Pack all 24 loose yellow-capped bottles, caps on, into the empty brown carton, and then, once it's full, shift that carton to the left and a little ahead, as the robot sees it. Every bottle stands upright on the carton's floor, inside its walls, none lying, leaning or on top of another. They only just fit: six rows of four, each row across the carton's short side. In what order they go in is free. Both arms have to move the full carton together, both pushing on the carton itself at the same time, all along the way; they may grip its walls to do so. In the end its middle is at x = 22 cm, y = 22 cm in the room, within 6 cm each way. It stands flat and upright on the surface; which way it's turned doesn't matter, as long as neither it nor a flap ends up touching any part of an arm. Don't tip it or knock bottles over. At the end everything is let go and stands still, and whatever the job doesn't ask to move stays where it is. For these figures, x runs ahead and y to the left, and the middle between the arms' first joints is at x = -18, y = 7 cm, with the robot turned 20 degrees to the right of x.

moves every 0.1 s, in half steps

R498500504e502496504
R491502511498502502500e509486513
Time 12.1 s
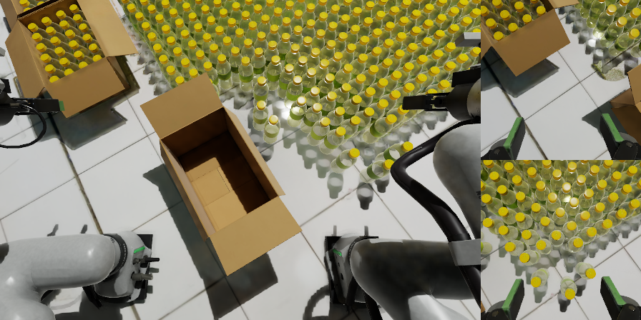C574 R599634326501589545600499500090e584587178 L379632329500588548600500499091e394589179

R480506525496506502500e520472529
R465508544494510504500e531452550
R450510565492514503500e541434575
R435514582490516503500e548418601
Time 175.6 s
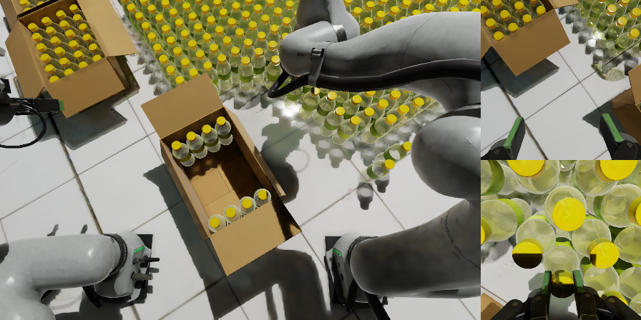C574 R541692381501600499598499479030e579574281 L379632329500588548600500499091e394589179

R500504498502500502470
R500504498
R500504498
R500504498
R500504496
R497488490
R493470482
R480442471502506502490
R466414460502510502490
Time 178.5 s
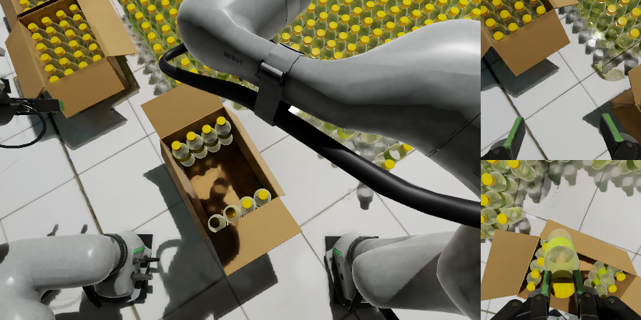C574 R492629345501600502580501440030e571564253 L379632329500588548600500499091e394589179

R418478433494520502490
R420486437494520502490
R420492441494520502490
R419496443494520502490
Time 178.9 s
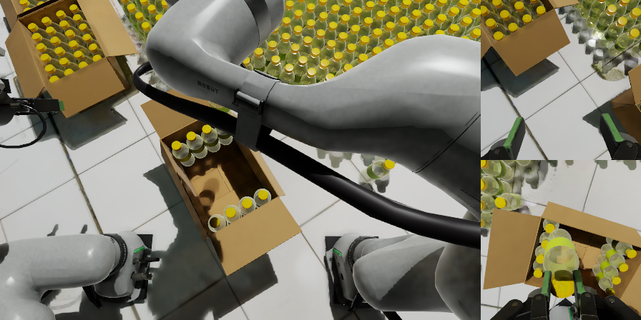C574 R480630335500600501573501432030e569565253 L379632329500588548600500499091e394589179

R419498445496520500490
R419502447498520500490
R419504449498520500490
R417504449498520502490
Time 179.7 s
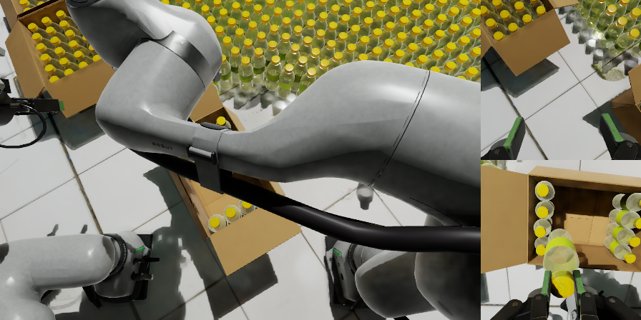C574 R459637317502600500558499419030e562567257 L379632329500588548600500499091e394589179

R443496476500512504490
R453494483498512504490
R459492485498510504490
R463490488498510504490
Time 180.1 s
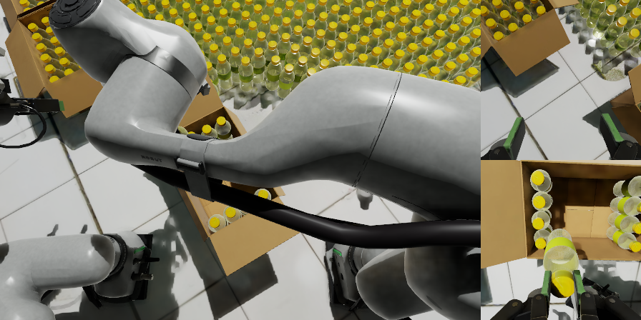C574 R454640314502600500553499415030e559568259 L379632329500588548600500499091e394589179

R468488492500506504490
R472488492500506504490
R474490494
R474492494500506504490
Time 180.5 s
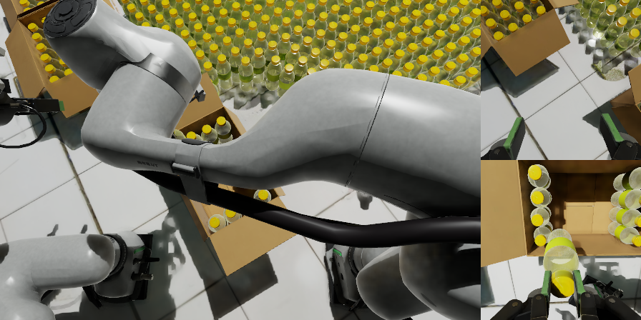C574 R451641312501600500550499414030e558569260 L379632329500588548600500499091e394589179

R474494494
R476492494
R482488497
R486484499
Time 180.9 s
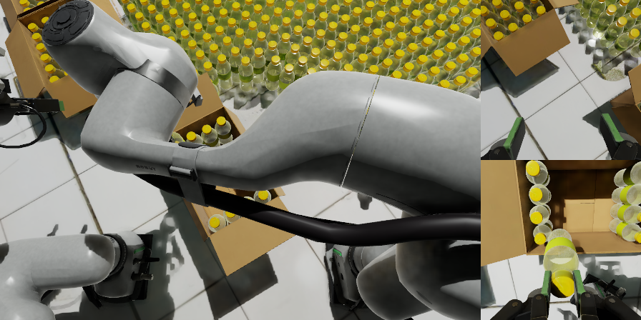C574 R450643312501600500549499413030e557570260 L379632329500588548600500499091e394589179

R488482501
R488480501
R488480501
R490482501
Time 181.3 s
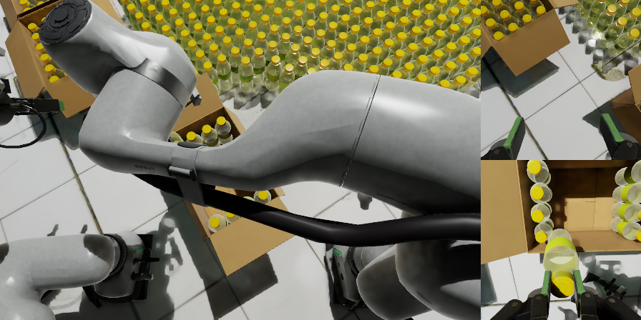C574 R449641312500600500549500413030e557570260 L379632329500588548600500499091e394589179

R494488500
R498494500
hold
R506502500
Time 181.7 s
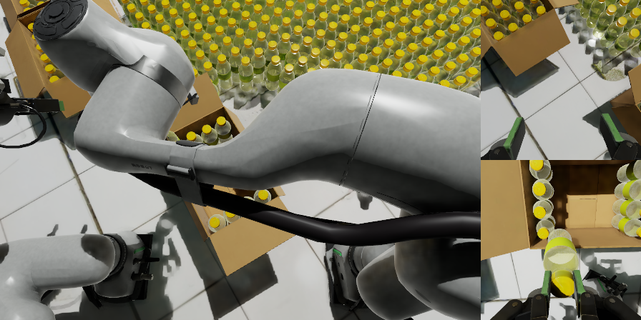C574 R448640312499600500549501413030e557570261 L379632329500588548600500499091e394589179

R506502500
R506500498
R504498498
R504498498
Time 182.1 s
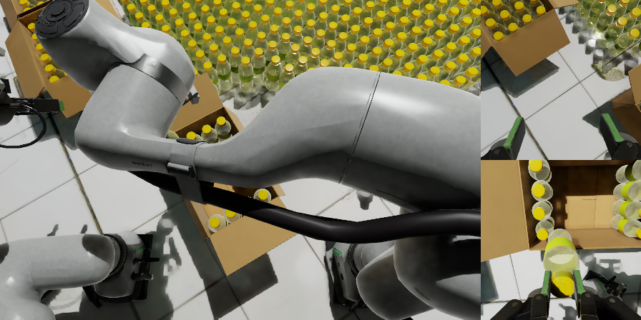C574 R448640312499600500549500413030e557570261 L379632329500588548600500499091e394589179

hold
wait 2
R502512500
R502526500
R502548500
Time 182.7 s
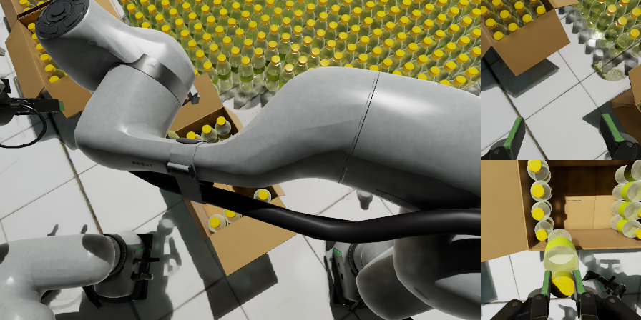C574 R448641312500600499549499413030e557570261 L379632329500588548600500499091e394589179

R500566500
R494586500
R490598499
R490604499
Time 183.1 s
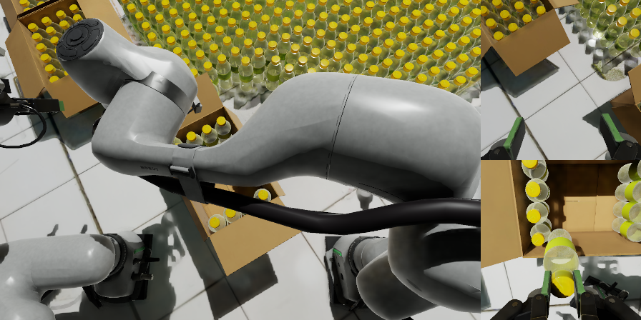C574 R448652311501600498549498413030e556571263 L379632329500588548600500499091e394589179

R490606497
R492606497
R494604498
R496604500
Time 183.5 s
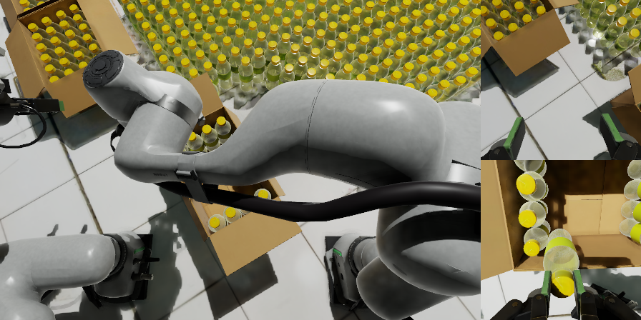C574 R447667311501600498549497413030e554573266 L379632329500588548600500499091e394589179

R498602502
R498574502
R498568502
R498558502506502502490
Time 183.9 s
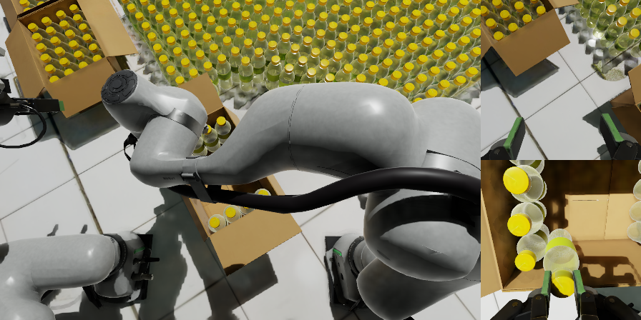C574 R447678311501600497549497413030e552575269 L379632329500588548600500499091e394589179

R498552502506502502490
R498550502506502502490
R496546502504502504490
R498540502504502504490
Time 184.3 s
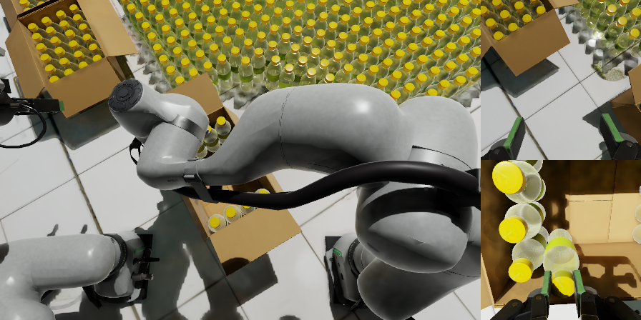C574 R447685311502600497549497413030e550577270 L379632329500588548600500499091e394589179

R498532502506502504490
R498530502506500502490
R498528500506500502490
R498528502506500502490
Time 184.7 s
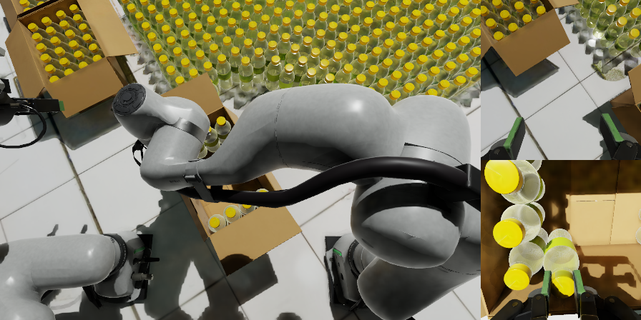C574 R447688311502600497549497413030e550578271 L379632329500588548600500499091e394589179

R498526502506500504490
R498526502506502504490
R498520502506502504490
R498514502506500504490
